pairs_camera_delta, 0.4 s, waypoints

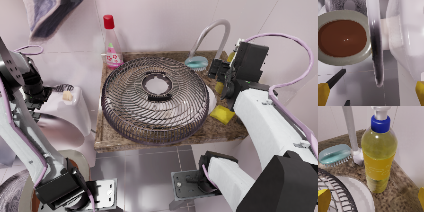R 251 -121 560, 30 -40 87, 93 30 -19, 94. L -495 14 675, -39 55 73, -4 -81 59, 94. Camera 553, 6 -59 -81

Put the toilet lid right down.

R: position x=+13 y=-6 z=+16 rotation rx=+7.0 ry=+4.0 rz=+2.4 | L: position x=-26 y=+27 z=+35 rotation rx=-0.4 ry=-3.2 rz=-2.6
